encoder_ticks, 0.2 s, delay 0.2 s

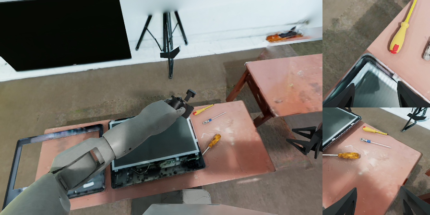R joints -29 -96 82 101 -61 22 23, 374 -486 253, 56 58 -59, 72 -69 0, 55. L joints 32 21 -65 -79 54 46 -17, 576 -68 110, 38 -33 -86, -63 -78 2, 54. Torso joints -363. Base. Camera 162 62 898, 47 0 -88, 0 -100 0
1722,950,2983,3197,1353,2299,2314,55,2409,2287,1310,1150,2658,2574,1859,54,-363,0,0,2048

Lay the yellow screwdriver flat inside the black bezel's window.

1722,950,2983,3197,1353,2299,2314,55,2546,2223,1150,1299,2581,2513,2101,54,-363,0,0,2048
